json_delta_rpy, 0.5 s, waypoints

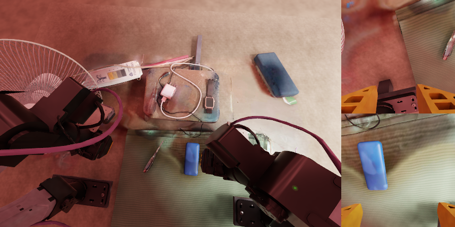R 146 -134 88, 7 8 -99, -5 -100 -8, 72. L 163 220 121, -1 0 -100, -26 -97 0, 36. Camera 153 1 544, 26 5 -96, 11 -99 -3

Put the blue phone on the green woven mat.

{"right": {"position": {"x": -3.4, "y": -44.1, "z": 23.6}, "rotation": {"roll": -4.6, "pitch": 4.4, "yaw": 2.6}, "grip": 0.78}, "left": {"position": {"x": -0.2, "y": 0.1, "z": 0.0}, "grip": 0.39}}
